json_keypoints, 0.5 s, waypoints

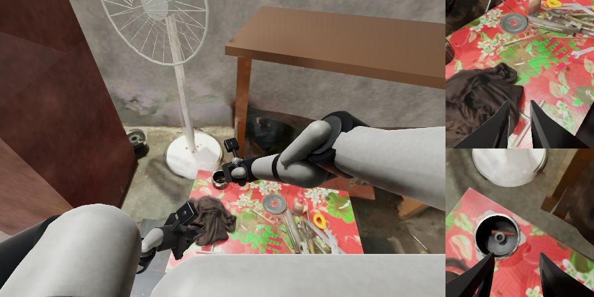R 579 32 115, 59 22 -78, 35 -94 0, 42. L 331 127 155, 41 -73 -55, -87 -50 1, 19. Base. Camera 64 62 773, 69 0 -72, 0 -100 0
{"right": {"points": [508.6, 5.2, 208.2, 568.5, 61.0, 115.1, 590.3, 2.8, 115.0]}, "left": {"points": [281.5, 213.8, 221.5, 314.0, 117.2, 155.4, 347.6, 136.4, 155.0]}, "base": [0.0, 0.0, 0.000]}

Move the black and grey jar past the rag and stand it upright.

{"done": true}
